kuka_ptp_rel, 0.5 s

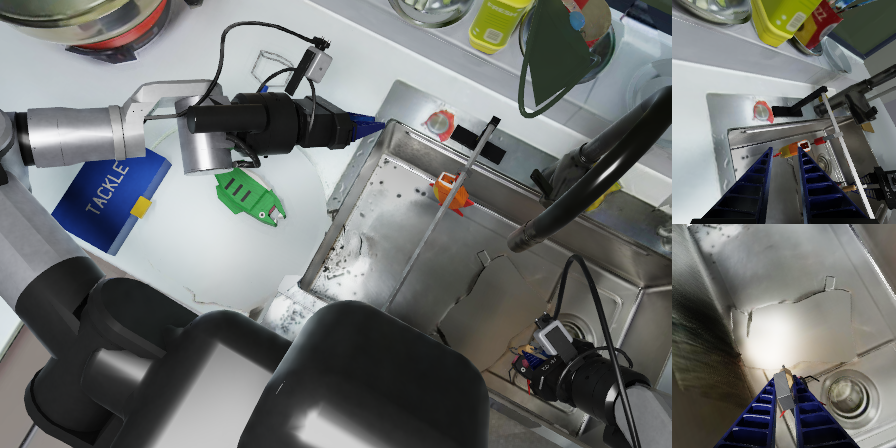R joints -37 -91 72 -110 73 -28 35, 259 -291 144, 14 47 -87, 91 -41 -8, 17. L joints -36 82 -50 -120 58 9 30, 442 125 330, 62 -65 -44, -29 -71 64, 27. Camera 116 23 1203, 17 9 -98, 47 -88 0

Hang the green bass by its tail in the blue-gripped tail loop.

R: GRIP(0.0)
L: PTP_REL {A1 0.29, A2 7.00, A3 6.11, A4 -2.72, A5 0.47, A6 12.87, A7 -38.72}
L: GRIP(28.2)
